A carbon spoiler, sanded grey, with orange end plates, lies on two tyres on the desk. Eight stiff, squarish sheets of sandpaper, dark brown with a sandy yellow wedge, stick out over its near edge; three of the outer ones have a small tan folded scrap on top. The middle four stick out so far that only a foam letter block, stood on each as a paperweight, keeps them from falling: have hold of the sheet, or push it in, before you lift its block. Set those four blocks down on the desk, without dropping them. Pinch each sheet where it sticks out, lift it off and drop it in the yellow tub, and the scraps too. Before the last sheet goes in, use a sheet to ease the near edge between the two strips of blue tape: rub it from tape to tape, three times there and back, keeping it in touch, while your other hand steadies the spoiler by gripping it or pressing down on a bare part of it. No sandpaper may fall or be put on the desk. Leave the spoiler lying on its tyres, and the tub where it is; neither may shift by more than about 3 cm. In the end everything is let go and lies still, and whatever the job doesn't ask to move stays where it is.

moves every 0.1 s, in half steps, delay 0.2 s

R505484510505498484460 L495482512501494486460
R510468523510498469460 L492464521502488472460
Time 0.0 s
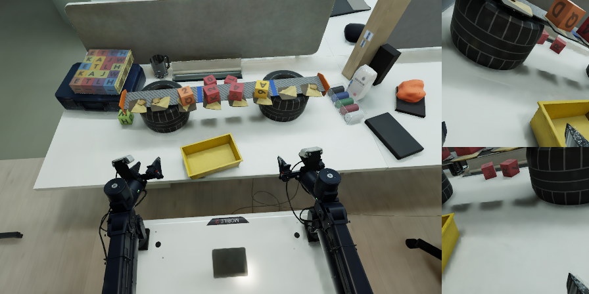C556 R555684364463524590591526531088 L430681358517522596589455495088

R516446533517496459460 L487446533507484464460
R519434540523496458477 L483442539509482463477
R521444542523494458489 L479450545507482460489
R521452542521494457500 L478452546509484461500
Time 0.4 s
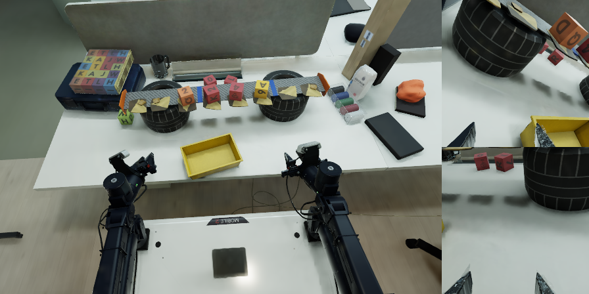C556 R558681368467530590594505533035 L428677363513521597579438503035

R523454544521492457500 L478456548509484463500
R525454546521492457500 L476460548511482463500
R525458546523492456500 L474464550509482463500
R525458546523494456500 L474466552509482461500
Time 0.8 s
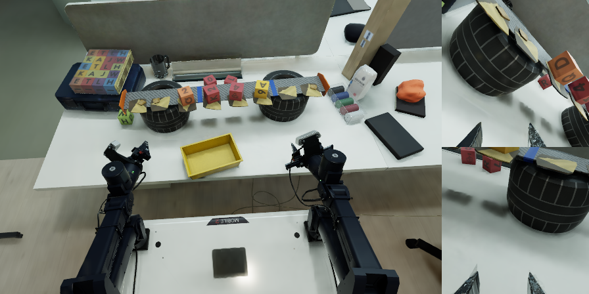C556 R562678375472531591592482535033 L425672370508518598563423509033

R524460548521494455500 L474468552509482461500
R526460550521494455500 L474472552509482463500
R528464550521494455500 L474474552509484463500
R528464550521494455500 L474478552509484463500
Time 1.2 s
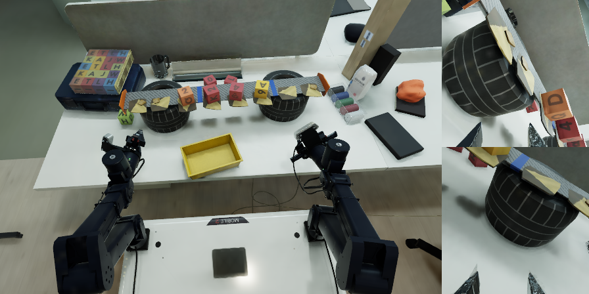C556 R567675383476530592582456535033 L420670380501516599541410514033

R528464550521494455500 L476482550509484463500
R528466550521494455500 L476484550509482463500
R528468550521494455500 L476484550507482462500
R526468550521492457500 L478488550507484462500
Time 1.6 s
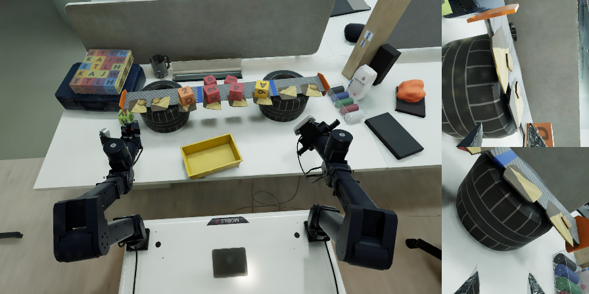C556 R574673392482528594564430533033 L415668390493514599515402515033

R526468550521492457500 L488490531506490476500
R526468550519494455500 L495490512505494490500
R526470550519494455500 L500488504
R528472550519496455500 L500490504
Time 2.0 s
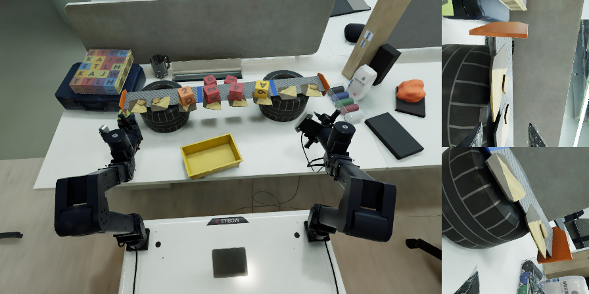C556 R579671401485524596542414528033 L413668396489515598498401514033

R520476534516496471500 L500492502
R516474531516496473500 L498492502
R514476533514496473500 L500492502
R514478533514496473500 L500496502
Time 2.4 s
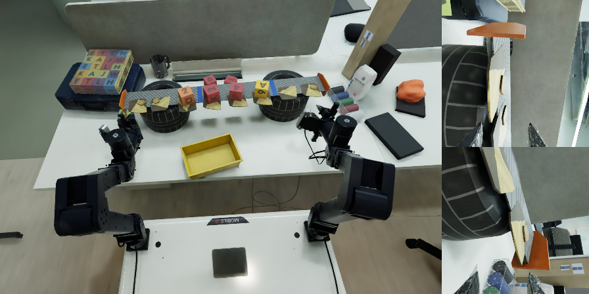C556 R583671408487521597523406523033 L413668397488514598498401513033

R510478523511498481500
R508478521511498485500
R508478521511498487500
R508480521509498487500
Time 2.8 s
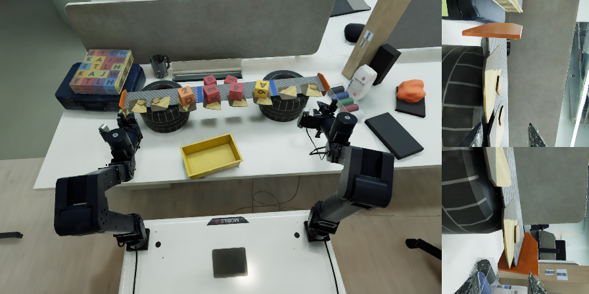C556 R585671411488519597512403520033 L413667397488513598498401513033

R506480521509498485500
R506480521509498485500
R508482521511498485500
R505480514509500491500
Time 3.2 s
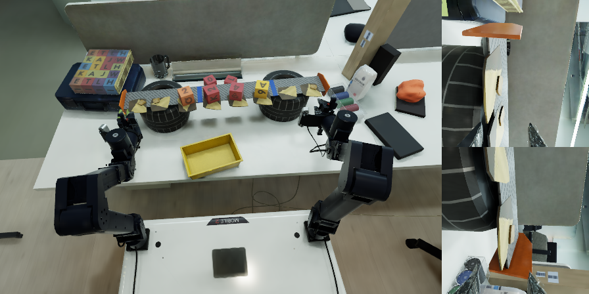C556 R586671415488517598503402518033 L413667397488513598498401513033

R503480510508500495500
R502480506506500496500
R502480506506500498500
R502482506
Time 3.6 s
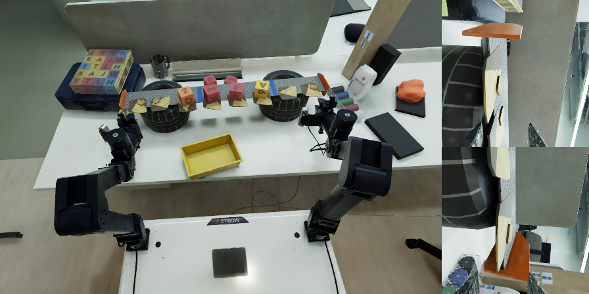C556 R587671416489516598499401516033 L413667397488513598498401513033

R502480506
R500486504
R500490502
R500494502
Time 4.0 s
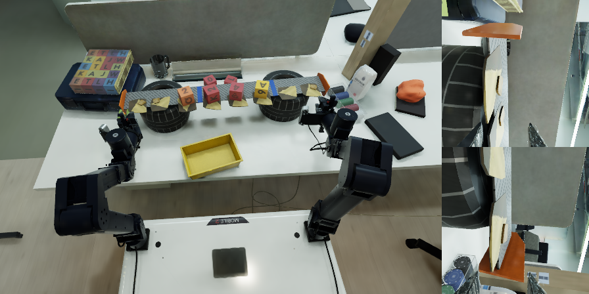C556 R587669416489515598499401515033 L413667397488513598498401513033

R500496500
hold
hold
hold
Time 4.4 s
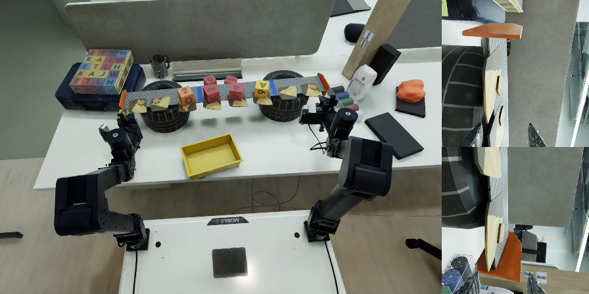C556 R587668416489514598499401514033 L413667397488513598498401513033

hold
R499512510 L499512510
R498524520 L496526520
R498528528 L496528526
R498522528 L496518528
R498512530 L498508530
R498508532 L498502532
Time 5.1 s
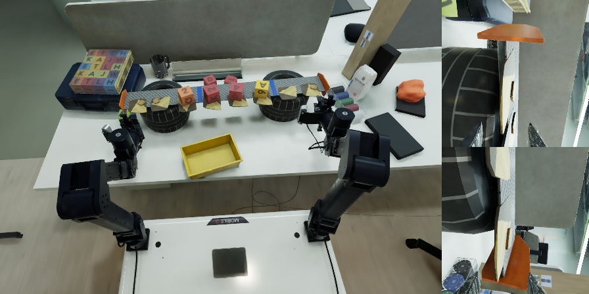C556 R587672420489514598499401514033 L412672401488514598498401514033

R496504532 L498498530
R498504526 L498498526
R498506520 L498500522
R499508512 L499500512
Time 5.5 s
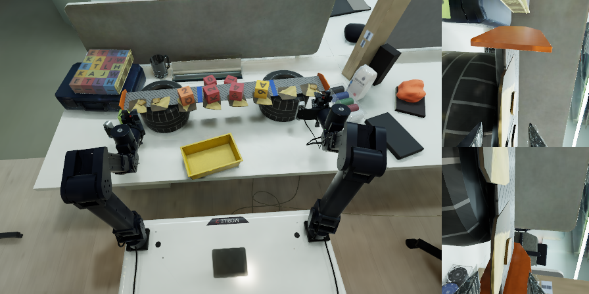C556 R586673427489513599498401513033 L411673407488513598498401513033

R499508510 L499500510
R499508512 L499498514
R499510514 L499498516
R499510516 L499500516
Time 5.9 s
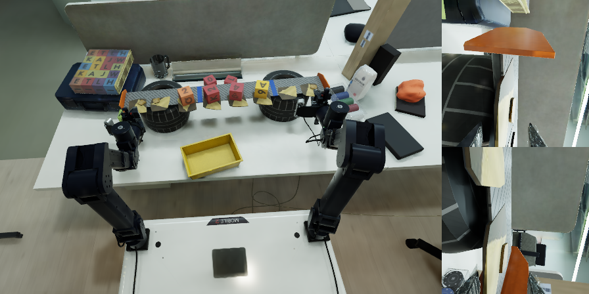C556 R586672429489512599498401512033 L411673410488513598498401513033

R499510512 L499504512
R500510506 L500504506
R502510502
R500510502
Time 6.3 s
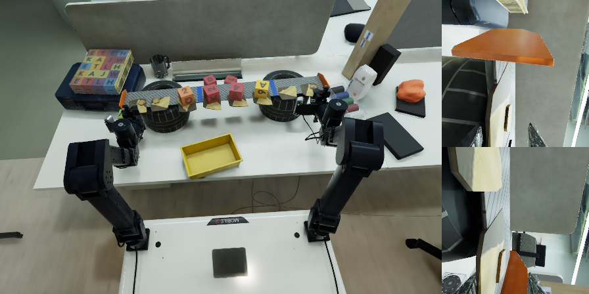C556 R585672431489513599498401513033 L411673412488512598498401512033

R500508500
R500508500
R500504500
hold
hold
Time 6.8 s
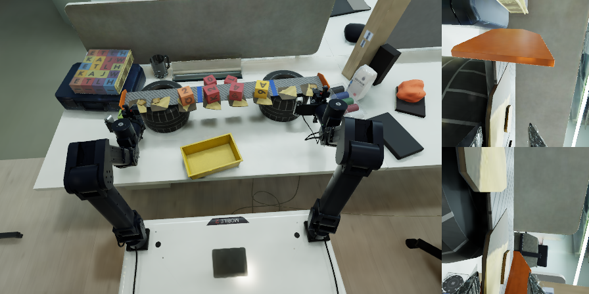C556 R585673431489514598499401514033 L411673412488513598498401513033

hold
hold
R500500500500500500468 L502500500500500500467
R500500500500500500468 L502500500500500500467
R500500500500500500482 L500500500500500500481
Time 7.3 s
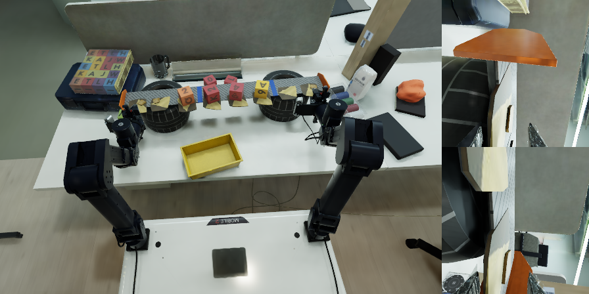C556 R585674431489514598499401514019 L411673412488513598498401513020

hold
hold
hold
hold
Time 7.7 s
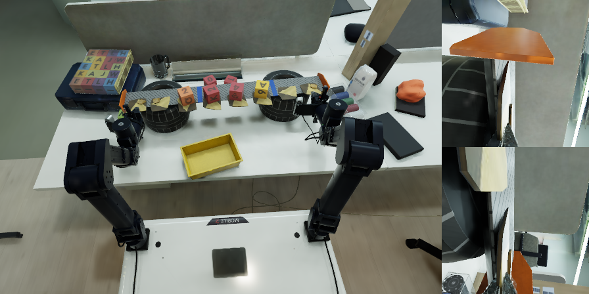C556 R585673431489514598499401514000 L411673412488513598498401512000

hold
R500496496 L500498494
R501490492500498500500 L503492488498502500500
R492480479498492500500 L508486475498508500500
R482472469498488498500 L513480465498512502500
R469470460498480496500 L524476454498520502500
R459474455498474496500 L534480446496526504500
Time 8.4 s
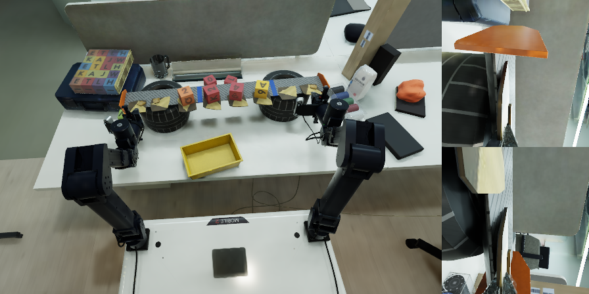C556 R584670428486515598499401515000 L412671408491515599498401514000

R447484454498470496500 L544488443496530504500
R441490455498470494500 L550494444494530504500
R437494457496470494500 L556500448494530504500
R433494457496468494500 L560502450494532506500
